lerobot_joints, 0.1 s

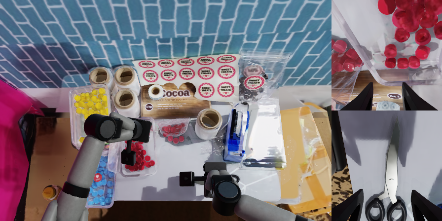R joints -47 43 -73 -114 -12 60 -57, 379 -114 43, -1 1 -100, 100 -1 -1, 53. L joints -32 20 -19 -82 -112 -77 -27, 550 116 83, 28 -21 -94, 24 96 -14, 32. Camera 280 5 978, 35 4 -93, 0 -100 -4
{"right_j1.pos": -46.8, "right_j2.pos": 43.2, "right_j3.pos": -72.6, "right_j4.pos": -113.7, "right_j5.pos": -11.6, "right_j6.pos": 60.1, "right_j7.pos": -57.3, "right_grip.pos": 59, "left_j1.pos": -31.9, "left_j2.pos": 19.7, "left_j3.pos": -19.0, "left_j4.pos": -82.5, "left_j5.pos": -112.3, "left_j6.pos": -77.2, "left_j7.pos": -26.9, "left_grip.pos": 36}

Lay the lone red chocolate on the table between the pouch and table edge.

{"right_j1.pos": -48.4, "right_j2.pos": 45.2, "right_j3.pos": -72.2, "right_j4.pos": -116.1, "right_j5.pos": -10.6, "right_j6.pos": 60.6, "right_j7.pos": -58.1, "right_grip.pos": 60, "left_j1.pos": -32.1, "left_j2.pos": 19.0, "left_j3.pos": -20.3, "left_j4.pos": -80.6, "left_j5.pos": -114.9, "left_j6.pos": -75.5, "left_j7.pos": -24.7, "left_grip.pos": 35}
